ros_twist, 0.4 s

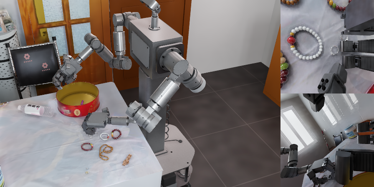R 491 -169 270, 26 94 23, -42 -11 90, 96, tips -59 -41 149, -89 -149 147, -66 -170 144, -5 -90 64. L 402 70 12, -20 -21 -96, 97 -21 -16, 1, tips -57 99 108, -54 105 105, -28 125 115, -11 105 32. Base. Camera 753 1520 1271, -33 -76 -56, -92 40 0

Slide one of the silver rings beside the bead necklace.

right_twist: {linear: {x: 0.000, y: 0.000, z: 0.000}, angular: {x: 0.00, y: 0.00, z: 0.00}}
right_gripper: {position: 0.099}
right_thumb: {thumb_x: 0.000, thumb_y: 0.000, thumb_z: 0.000}
right_index: {index_x: 0.000, index_y: 0.000, index_z: 0.000}
right_middle: {middle_x: 0.000, middle_y: 0.000, middle_z: 0.000}
right_ring: {ring_x: 0.000, ring_y: 0.000, ring_z: 0.000}
left_twist: {linear: {x: 0.001, y: 0.072, z: 0.001}, angular: {x: -0.01, y: 0.01, z: -0.91}}
left_gripper: {position: 0.002}
left_thumb: {thumb_x: 0.000, thumb_y: 0.000, thumb_z: 0.000}
left_index: {index_x: 0.000, index_y: 0.000, index_z: 0.000}
left_middle: {middle_x: 0.000, middle_y: 0.000, middle_z: 0.000}
left_ring: {ring_x: 0.000, ring_y: 0.000, ring_z: 0.000}
cmd_vel: {linear: {x: 0.000, y: 0.000}, angular: {z: 0.000}}
